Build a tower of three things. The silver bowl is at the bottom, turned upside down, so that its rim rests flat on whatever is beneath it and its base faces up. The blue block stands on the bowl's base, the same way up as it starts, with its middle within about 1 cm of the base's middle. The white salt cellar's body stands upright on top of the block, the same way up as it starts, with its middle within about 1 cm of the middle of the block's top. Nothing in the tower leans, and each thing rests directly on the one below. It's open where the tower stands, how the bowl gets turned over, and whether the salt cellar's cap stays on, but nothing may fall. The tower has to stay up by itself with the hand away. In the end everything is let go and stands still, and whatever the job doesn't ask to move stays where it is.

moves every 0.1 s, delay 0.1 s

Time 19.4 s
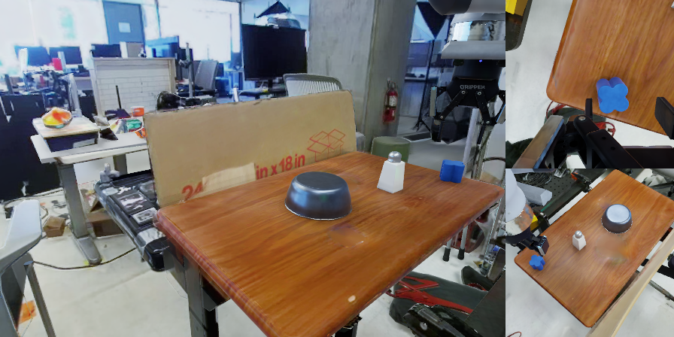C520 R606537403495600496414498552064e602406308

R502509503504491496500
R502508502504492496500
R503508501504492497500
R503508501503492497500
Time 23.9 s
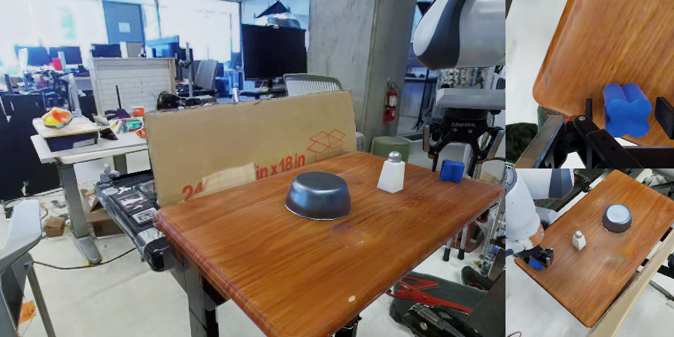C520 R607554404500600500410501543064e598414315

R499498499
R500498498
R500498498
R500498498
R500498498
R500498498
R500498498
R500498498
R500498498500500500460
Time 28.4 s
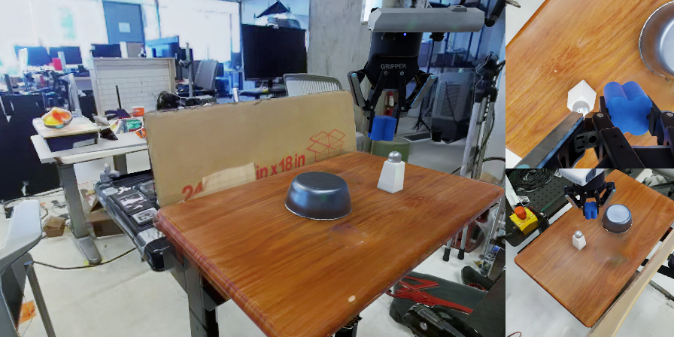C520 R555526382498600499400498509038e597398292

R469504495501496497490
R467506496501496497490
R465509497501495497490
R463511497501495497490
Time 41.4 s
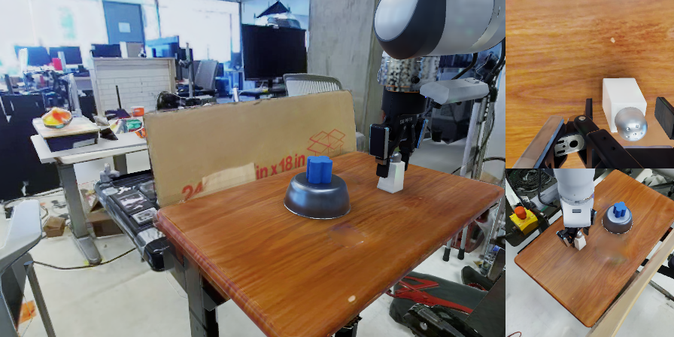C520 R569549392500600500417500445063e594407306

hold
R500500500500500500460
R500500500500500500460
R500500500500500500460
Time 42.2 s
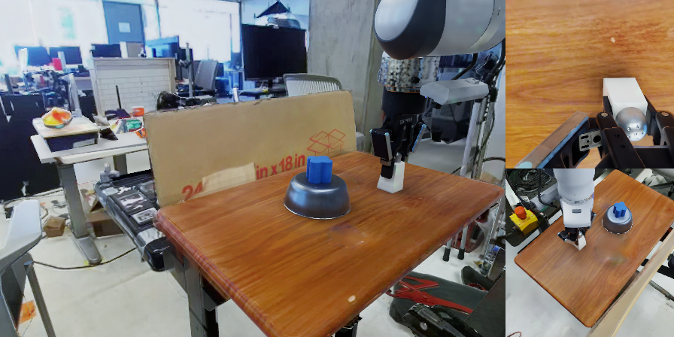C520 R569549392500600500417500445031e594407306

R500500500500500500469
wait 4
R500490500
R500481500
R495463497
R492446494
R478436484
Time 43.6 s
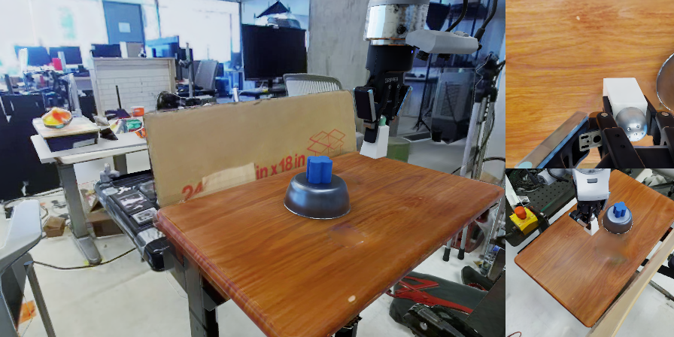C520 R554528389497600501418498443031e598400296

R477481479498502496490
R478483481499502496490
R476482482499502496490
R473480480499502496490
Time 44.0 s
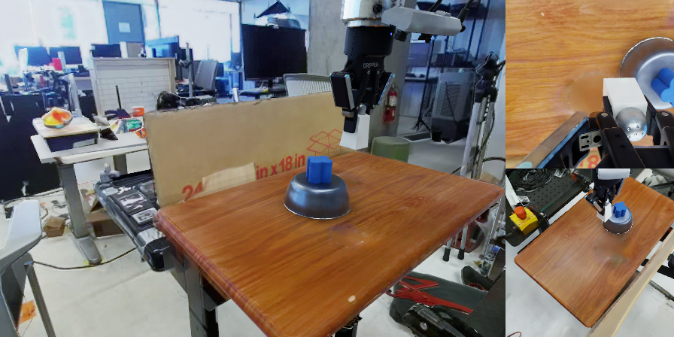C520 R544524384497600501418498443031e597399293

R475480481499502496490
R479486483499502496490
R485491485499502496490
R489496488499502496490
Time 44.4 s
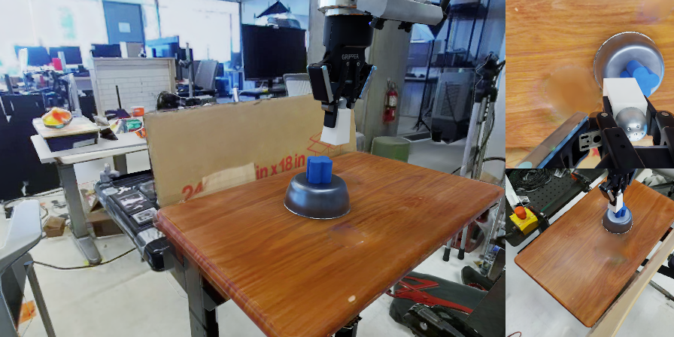C520 R534521379497600500418498443031e595399291

R492498490500502496490
R494499492500502496490
R495500493500502496490
R495500494500501496490
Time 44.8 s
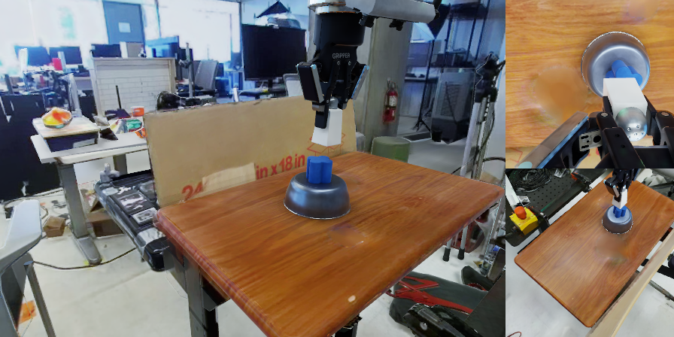C520 R531522377497600500417497444031e594399291

R495500495500501496490
R494500495500502496490
R496500496500502496490
R498499497500502496490
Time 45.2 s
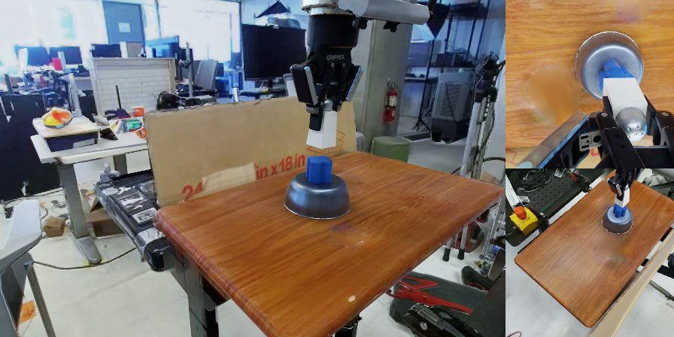C520 R529522376497600500418497443031e593399291

R501498498500502496490
R503498498500502496490
R503497498500502496490
R504497498500501496490
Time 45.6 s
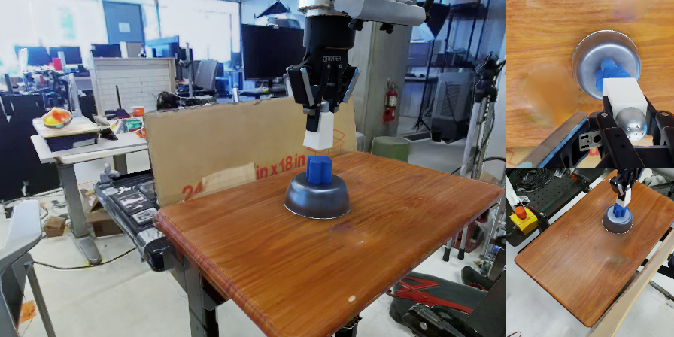C520 R528522376497600500417498444031e593400291

R503498498500501497490
R503498499
R503499499
R503499500
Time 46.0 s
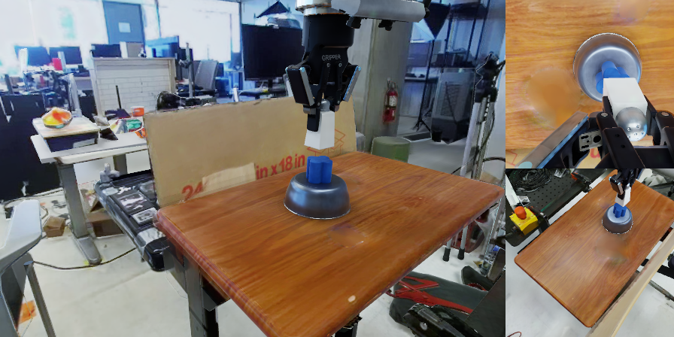C520 R528522375500600500417500445031e592400291

hold
hold
hold
hold
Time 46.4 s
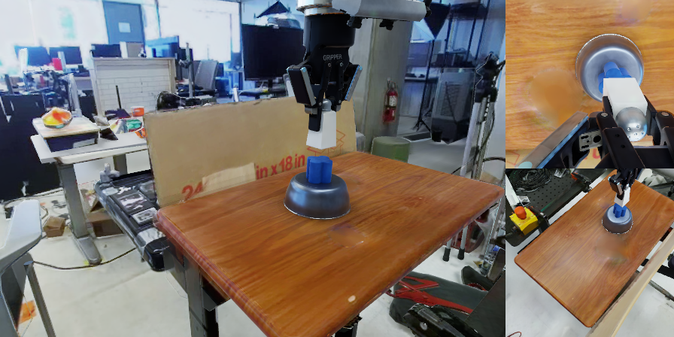C520 R529522375500600500417500445031e592400291

hold
R500505499
R500509500
R500512500
R500512500
R499513501
R498513501
R497513502
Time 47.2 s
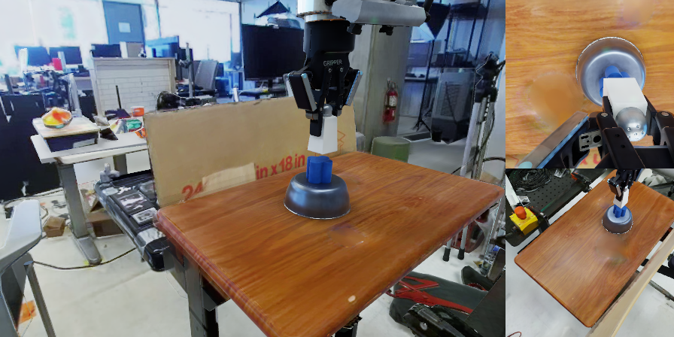C520 R530525375502600499417501445031e591401292

R497514503
R496513503
R496510503
R496508503
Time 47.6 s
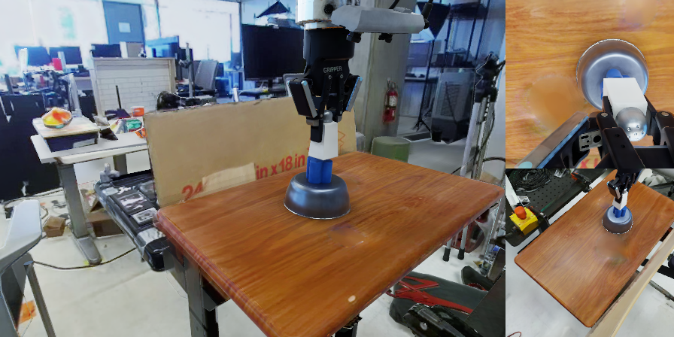C520 R530527375502600499417501445031e590401292

R495506503
R495505503
R495504503
R496504502
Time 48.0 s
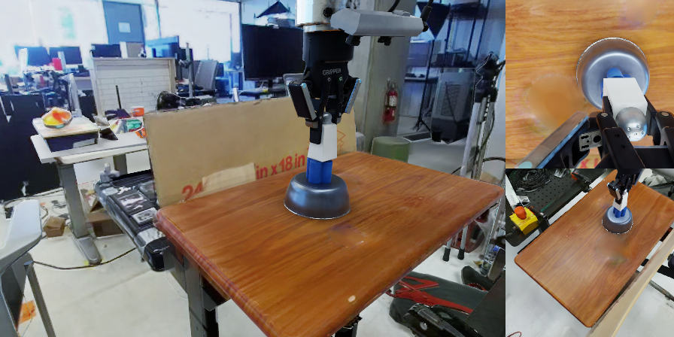C520 R529527375501600500417501445031e590402292

R498504500
R499503499
R500502498
R500502498
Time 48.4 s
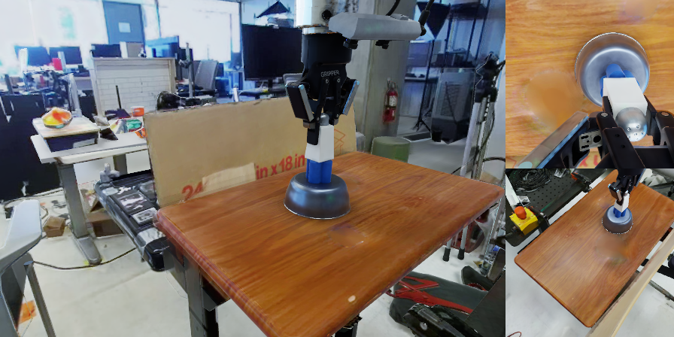C520 R529528376500600500416500445031e590402293

R501502498
R501502498
R501502498
R501502498
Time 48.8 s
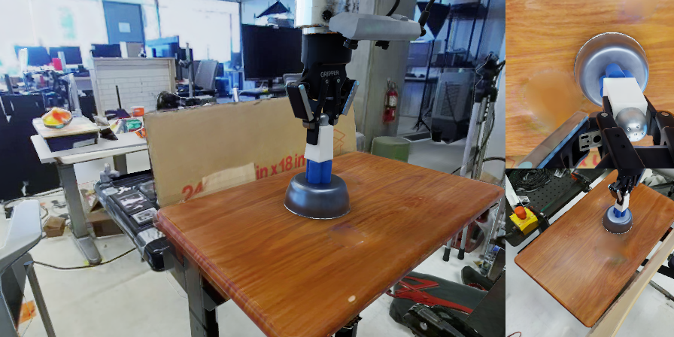C520 R528528376500600500417500445031e590402293

R501502498
R501502498
R501502498
R501502498500500499532
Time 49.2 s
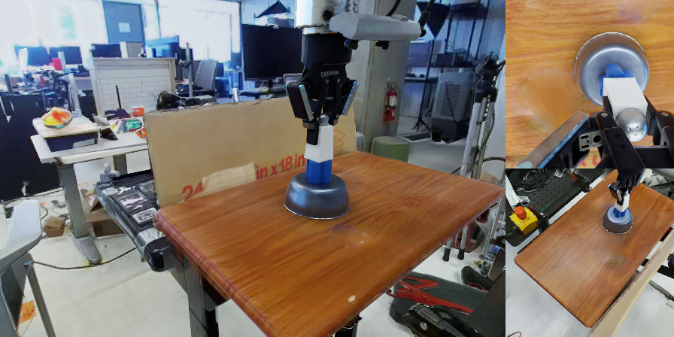C520 R528528376500600500417500445031e590402293

R501502498500500499532
R501502498500500499532
R500499500500500500524
R499495503501500500515
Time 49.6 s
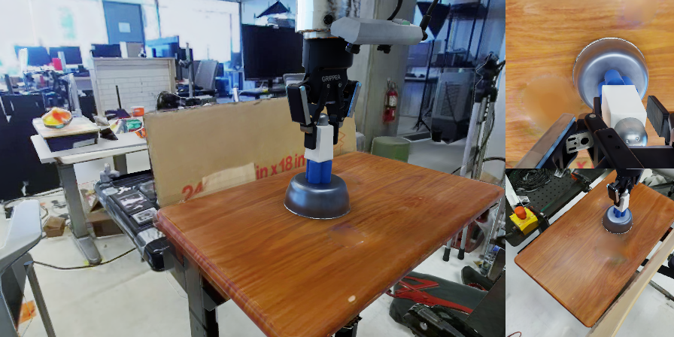C520 R529530374500600499417500444058e590402293

R499494504501501500505
R499494504
R500494504
R500495503
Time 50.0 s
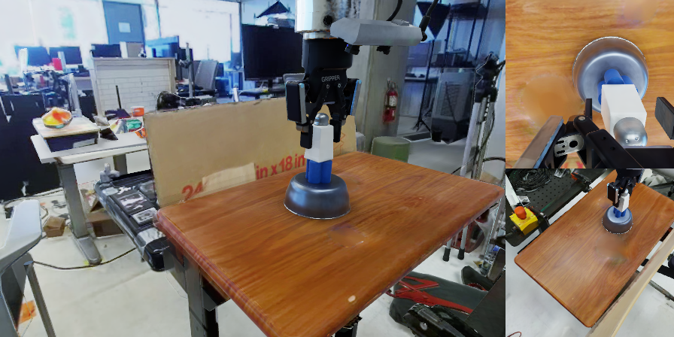C520 R528529375500600500417500444064e590402293

R501496502
R502498500
R502499499
R502499498
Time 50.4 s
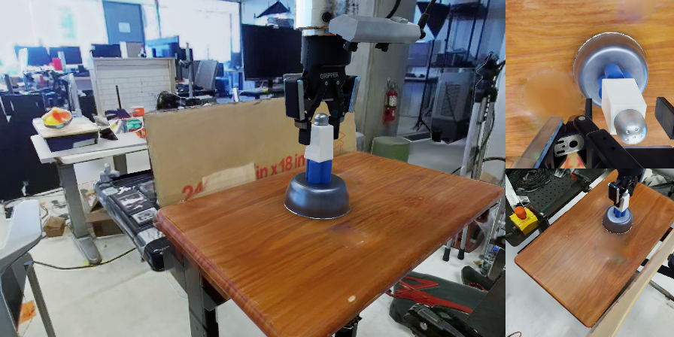C520 R528528376499600500417500445064e590402293

R502492498
R502486498
R502472498
R501462499
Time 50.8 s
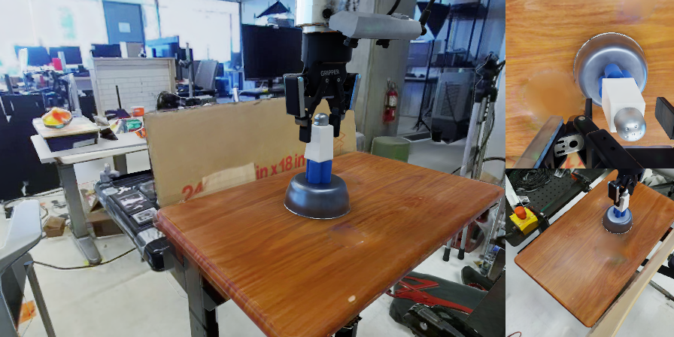C520 R528526376500600500416500445064e591401292

R501451498
R501445498
R501442497
R501442497
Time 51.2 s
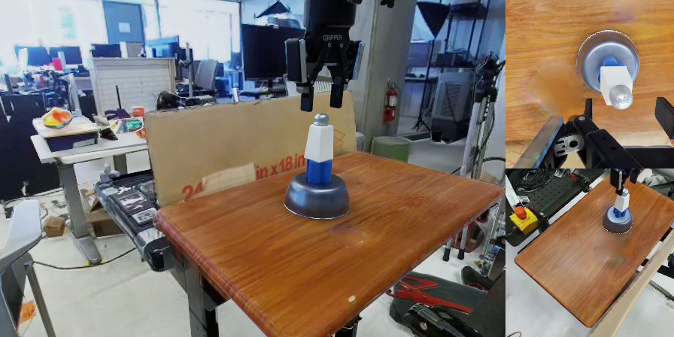C520 R528511376500600500416500445064e596397288

R501461497
R501479497
R500495498
R500504499
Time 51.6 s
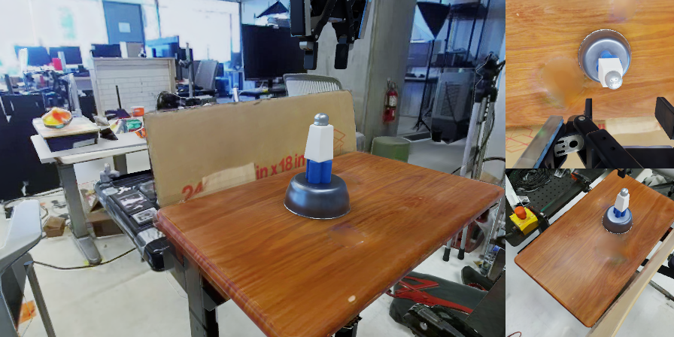C520 R529499375499600500416499445064e600395285

R499505499
R499505499
R499505500
R499504500
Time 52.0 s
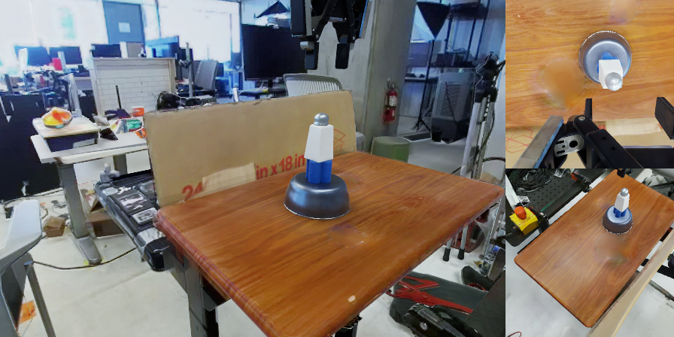C520 R529500375500600500416500445064e600395285

R499502501
hold
R499499502
R499498502
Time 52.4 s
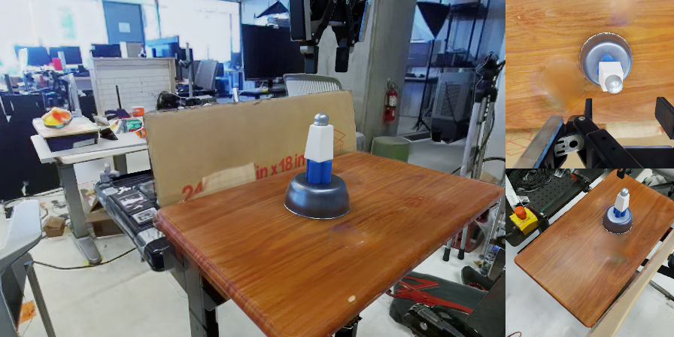C520 R529501375501600500416500445064e599395285

R499499502
hold
hold
hold
hold
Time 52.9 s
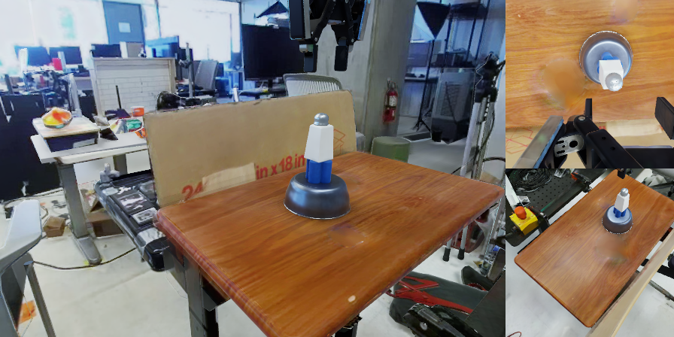C520 R529501375500600500416500445064e599395285

hold
hold
hold
hold
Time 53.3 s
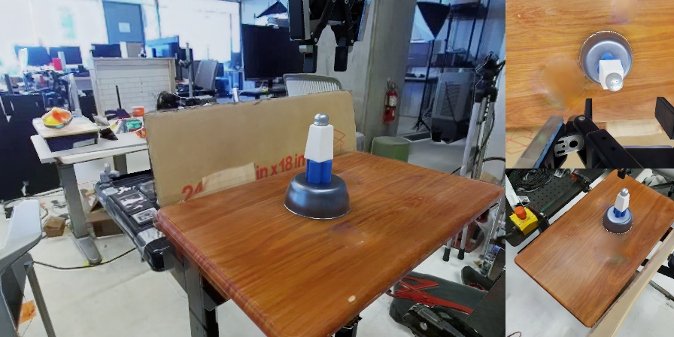C520 R529501375501600500416501445064e599395285

hold
hold
hold
hold
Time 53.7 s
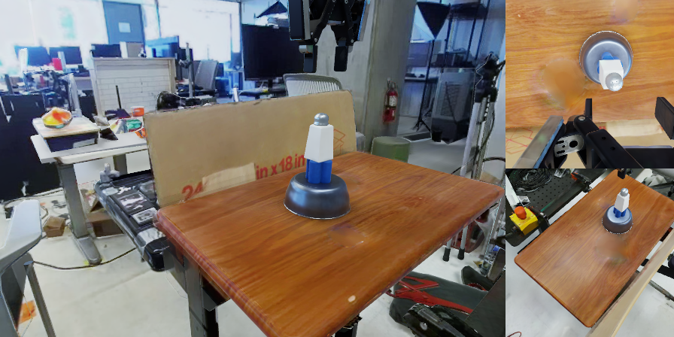C520 R529501375501600500416501445064e599395285

hold
hold
hold
hold
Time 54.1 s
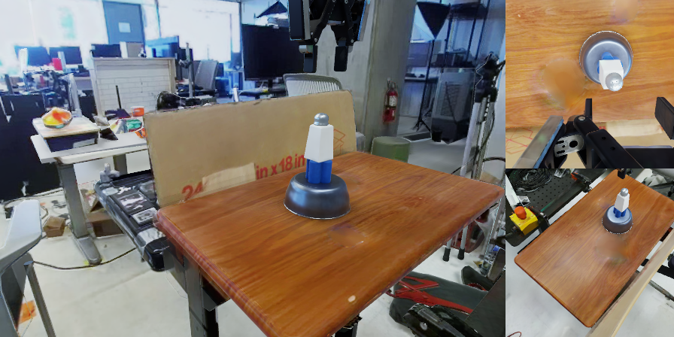C520 R529501375501600500416501445064e599395285

done
